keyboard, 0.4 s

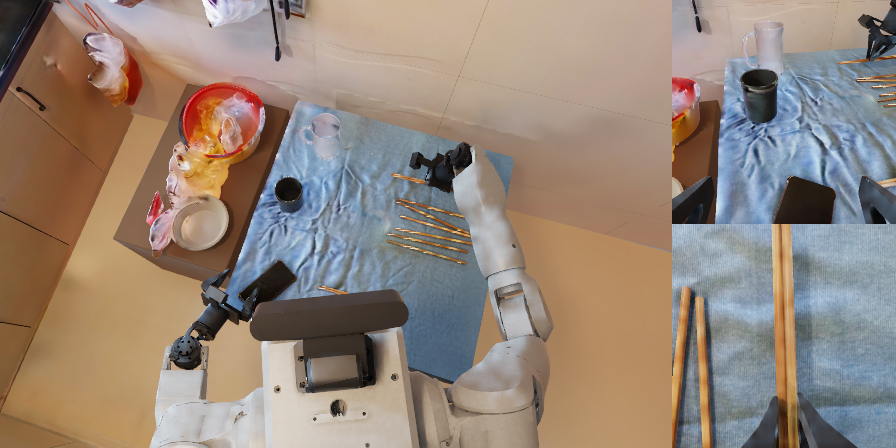R 264 1285 565, -32 94 9, 29 1 96, 11. L -250 1134 231, 48 28 83, 86 0 -50, 88. Camera 1330, -1 95 32, 100 1 0

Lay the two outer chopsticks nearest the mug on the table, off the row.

R> a43 f1 w36 x11 L> z2
